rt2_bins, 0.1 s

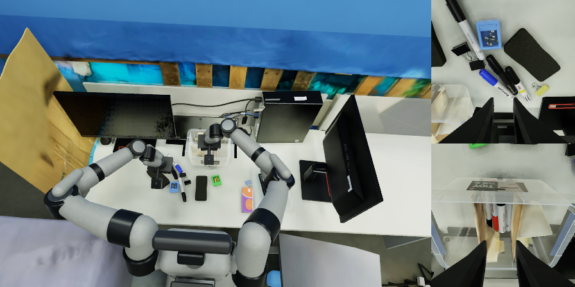R 501 0 186, 18 2 -98, -6 100 1, 29. L 379 198 175, 14 -1 -99, 1 100 -1, 19. Camera -107 -45 1202, 53 1 -85, 5 -100 2

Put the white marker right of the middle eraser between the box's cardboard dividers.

0 128 128 128 128 128 128 175 128 128 128 128 128 128 203
